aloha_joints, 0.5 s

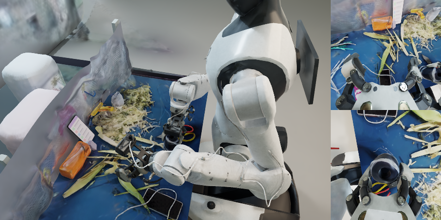R joints -72 -84 35 -106 -71 -24 76, 232 144 112, 5 57 -82, 100 -10 -1, 70. L joints 111 -80 -123 -133 51 -30 -60, 351 349 241, 79 -21 -58, -27 -96 -1, 120. Camera 123 721 968, 16 -66 -73, -97 -23 0
[1.929, -1.396, -2.140, -2.329, 0.898, -0.521, -1.039, 1.00, -1.258, -1.468, 0.604, -1.855, -1.230, -0.419, 1.332, 0.58]

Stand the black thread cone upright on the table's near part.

[1.929, -1.396, -2.140, -2.329, 0.898, -0.521, -1.039, 1.00, -1.198, -1.660, 0.460, -1.534, -1.341, -0.420, 1.167, 0.43]
